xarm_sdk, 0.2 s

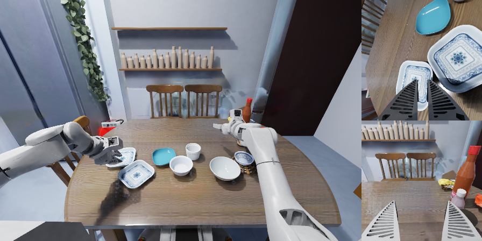R 518 -238 155, 91 -1 -42, -2 -100 -1, 119. L 322 337 74, 58 -12 -81, -79 -30 -53, 23. Base. Camera -242 24 592, 88 0 -47, 0 -100 0
right.set_servo_cartesian([517.7, -238.4, 155.2, -178.9, -65.5, -2.0])
right.set_gripper_position(844)
left.set_servo_cartesian([321.9, 337.3, 73.7, -146.7, -15.4, -79.2])
left.set_gripper_position(160)
base.move(0.0, 0.0, 0.0)

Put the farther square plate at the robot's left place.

right.set_servo_cartesian([517.8, -238.4, 155.2, -178.9, -65.5, -2.0])
left.set_servo_cartesian([314.9, 339.0, 69.7, -147.2, -13.5, -81.1])
left.set_gripper_position(153)
